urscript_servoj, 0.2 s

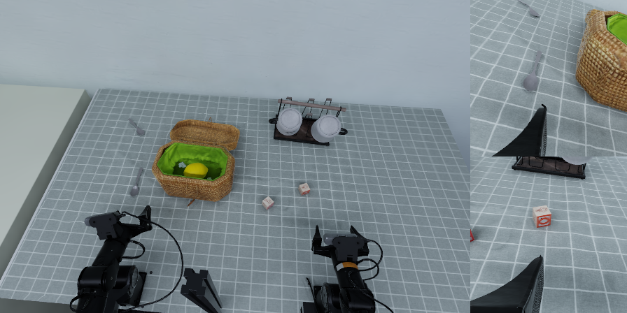R joints -1 10 1 -2 20 -6, 178 -303 116, 91 -2 -42, 2 -99 11, 95. L joints 5 8 -5 -5 27 -11, 178 305 136, 89 3 -45, 15 -96 24, 95. Camera -96 -22 911, 54 4 -84, 8 -100 1
servoj([-0.0235, 0.1827, 0.0089, -0.0373, 0.3467, -0.1134]) # right
rq_move(13) # right
servoj([0.0882, 0.1414, -0.0937, -0.0948, 0.4731, -0.1873]) # left
rq_move(13) # left

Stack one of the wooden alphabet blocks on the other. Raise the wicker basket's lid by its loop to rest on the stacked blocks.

servoj([0.0333, 0.5944, -0.0451, -0.0940, -0.0163, -0.1751]) # right
rq_move(44) # right
servoj([0.0345, 0.4801, -0.3932, -0.0767, 0.4742, -0.1665]) # left
rq_move(47) # left
